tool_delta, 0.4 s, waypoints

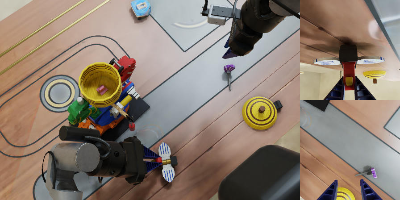R 197 976 490, -37 93 -5, 22 14 96, 33. L 22 1144 234, 69 72 10, -15 0 99, 15. Camera 1201, 0 94 34, 100 0 0

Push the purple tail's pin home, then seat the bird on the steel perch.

R424561609484459463494 L500500500500500500485
